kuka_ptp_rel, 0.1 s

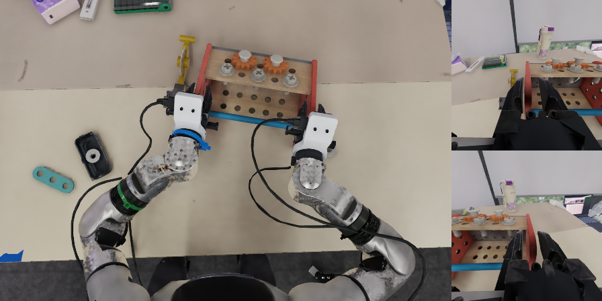R joints -34 -61 26 -30 78 20 -64, 371 -189 172, 96 -19 -23, -19 -98 1, 25. L joints -53 31 -34 -13 -67 34 52, 411 32 173, 95 -19 -23, -19 -98 1, 25. Camera 103 -6 847, 26 -1 -97, -2 -100 1

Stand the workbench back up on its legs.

R: PTP_REL {A1 -1.69, A2 -0.55, A3 -0.50, A4 0.84, A5 3.78, A6 1.82, A7 -0.96}
R: GRIP(26.1)
L: PTP_REL {A1 -1.41, A2 -0.07, A3 0.90, A4 1.03, A5 -2.88, A6 2.11, A7 1.13}
L: GRIP(25.8)
